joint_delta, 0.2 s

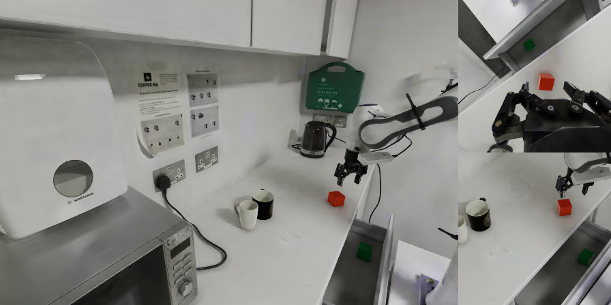R joints 0 -22 -26 -146 -10 127 16, 380 -184 112, 4 1 -100, 55 84 3, 87. Camera 238 785 585, 60 -72 -35, -77 -63 -1

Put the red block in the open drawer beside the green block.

R517625496555544544524499
